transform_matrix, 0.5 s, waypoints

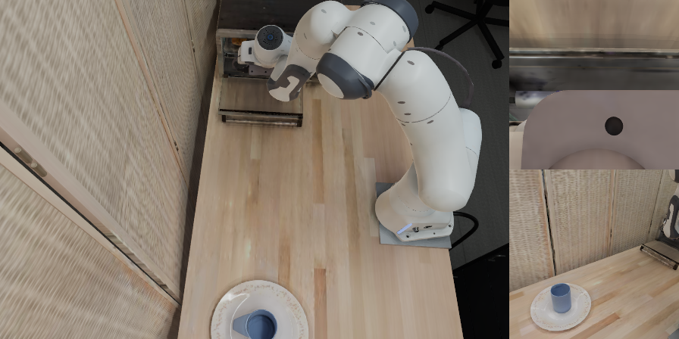R 427 -496 90, 2 -49 -87, 100 2 1, 55. Camera 412 447 1127, 3 -45 -89, -100 -7 0
matrix: -0.015 1.000 0.022 0.427 0.873 0.024 -0.486 -0.496 -0.487 0.012 -0.873 0.090; gripper: 0.055

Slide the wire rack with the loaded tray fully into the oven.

matrix: -0.032 0.999 0.016 0.426 0.866 0.035 -0.498 -0.511 -0.498 -0.002 -0.867 0.096; gripper: 0.054
